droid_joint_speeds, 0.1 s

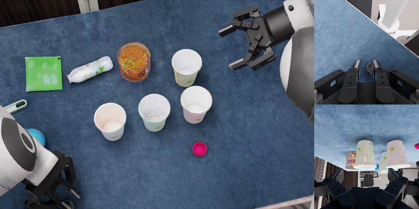R joints -11 35 -14 -107 60 95 -12, 558 -282 110, 1 87 -50, -100 1 0, 84. L joints 9 8 -17 -154 -33 138 111, 306 137 36, -35 -35 -87, -70 71 0, 23. Camera 22 -1 1038, 42 -9 -90, -21 -98 0

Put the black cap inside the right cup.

[0.00, 0.00, 0.00, 0.00, 0.00, 0.00, 0.00, 0.00, 0.00, 0.08, 0.00, 0.02, 0.00, 0.06, 0.02, 0.74]
